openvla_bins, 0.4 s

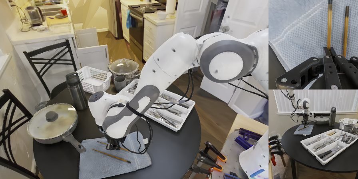R -86 302 803, 19 80 56, -33 59 -73, 5. Camera 785, -1 -77 -63

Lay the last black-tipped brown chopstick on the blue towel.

128 135 134 128 128 128 1
